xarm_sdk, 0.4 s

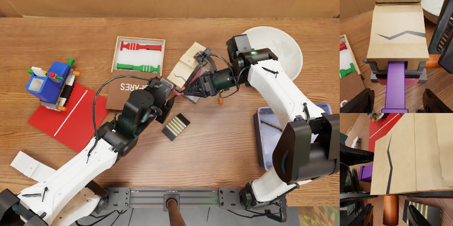R 330 -43 188, -8 85 -53, 58 -39 -72, 34. L 317 24 184, 71 -50 -50, -58 -82 -1, 43. Camera 55 23 816, 30 -1 -95, 0 -100 1
right.set_servo_cartesian([330.1, -42.9, 188.3, -126.2, -27.3, 23.6])
right.set_gripper_position(295)
left.set_servo_cartesian([317.4, 24.4, 184.4, -179.2, -60.1, -36.0])
left.set_gripper_position(371)

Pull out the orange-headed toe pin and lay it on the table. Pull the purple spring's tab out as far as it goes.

right.set_servo_cartesian([330.8, -43.8, 186.4, -126.8, -27.1, 23.8])
right.set_gripper_position(292)
left.set_servo_cartesian([317.6, 24.4, 184.2, -178.5, -60.0, -36.8])
left.set_gripper_position(366)
